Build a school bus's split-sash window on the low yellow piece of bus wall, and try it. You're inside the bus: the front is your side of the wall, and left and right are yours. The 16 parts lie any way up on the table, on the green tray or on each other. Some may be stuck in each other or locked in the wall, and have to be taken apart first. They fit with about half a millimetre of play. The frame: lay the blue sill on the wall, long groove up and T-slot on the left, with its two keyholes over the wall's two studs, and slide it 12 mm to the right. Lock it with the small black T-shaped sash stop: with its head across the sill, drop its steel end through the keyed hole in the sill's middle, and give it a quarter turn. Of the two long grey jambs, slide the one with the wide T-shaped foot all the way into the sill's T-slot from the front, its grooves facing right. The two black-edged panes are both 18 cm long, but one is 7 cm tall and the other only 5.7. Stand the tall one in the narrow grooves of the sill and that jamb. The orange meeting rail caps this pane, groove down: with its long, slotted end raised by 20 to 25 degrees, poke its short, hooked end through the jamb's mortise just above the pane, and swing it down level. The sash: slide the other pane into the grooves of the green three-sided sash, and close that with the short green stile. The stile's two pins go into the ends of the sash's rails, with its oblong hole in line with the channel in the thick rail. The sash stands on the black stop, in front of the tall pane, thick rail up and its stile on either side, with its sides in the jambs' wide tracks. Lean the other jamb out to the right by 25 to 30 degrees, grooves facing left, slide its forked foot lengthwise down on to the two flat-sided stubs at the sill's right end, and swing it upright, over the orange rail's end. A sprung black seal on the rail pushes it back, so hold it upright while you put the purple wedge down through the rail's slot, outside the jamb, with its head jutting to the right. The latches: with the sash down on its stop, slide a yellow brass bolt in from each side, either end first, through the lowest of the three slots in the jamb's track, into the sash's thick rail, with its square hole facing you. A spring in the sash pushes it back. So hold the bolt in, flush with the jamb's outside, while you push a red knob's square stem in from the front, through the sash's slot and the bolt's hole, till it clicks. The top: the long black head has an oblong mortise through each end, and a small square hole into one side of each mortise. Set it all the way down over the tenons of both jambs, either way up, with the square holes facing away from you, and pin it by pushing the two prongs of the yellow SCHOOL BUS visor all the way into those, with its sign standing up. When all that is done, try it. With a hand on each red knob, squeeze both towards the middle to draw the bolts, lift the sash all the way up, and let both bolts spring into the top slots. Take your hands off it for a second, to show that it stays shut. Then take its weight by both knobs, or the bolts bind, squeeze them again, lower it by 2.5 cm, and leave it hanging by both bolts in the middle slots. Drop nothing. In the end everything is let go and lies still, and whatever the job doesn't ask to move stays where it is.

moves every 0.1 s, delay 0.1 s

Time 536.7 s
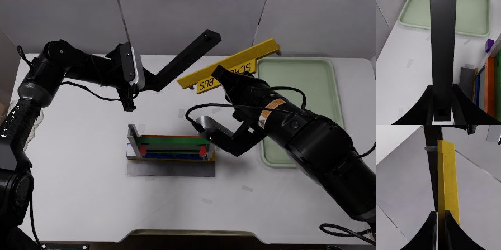C568 R520627323459557572433428519006 L483669345575564516524496403016

R507522503480511513495 L472506506484481500490
R506522502480511513495 L473508503485481500490
R506523501480511513495 L473509501485481500490
R505524500480511513495 L473510500485481499490
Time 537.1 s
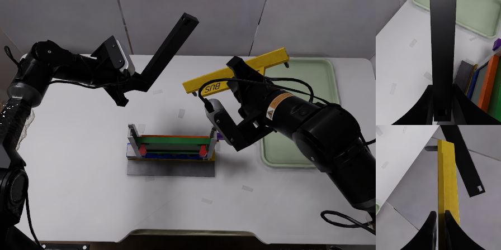C568 R524631324459563566445425538006 L476672346572567518540481410016

R505525500480511513495 L474511501485480499490
R504528500480511513495 L474512500486480499490
R504529499479511513495 L475513499486480500490
R504529498479512513495 L475514499486480500490
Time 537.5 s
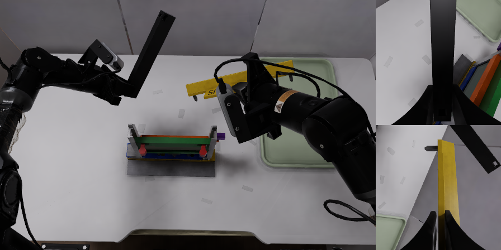C568 R527638324457569558465428560006 L467678344569570518558462428016

R504529498479512513495 L475515499486480500490
R504528498480512513495 L475517497487480499490
R503528498480512513495 L476518496487481499490
R503527497480512514495 L477519495487481499490
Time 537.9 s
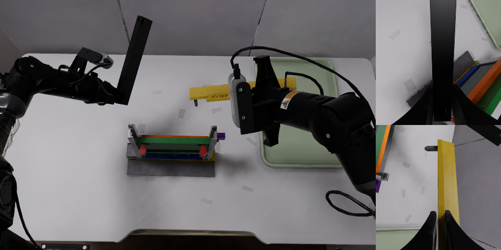C568 R530644323454573551485437576006 L460684341565573519571450450016

R503527497480512514495 L477519494487481499490
R503526497480512514495 L477522492487480500490
R503525497480513514495 L478524491487481500490
R503525497480513514495 L479526490487481500490
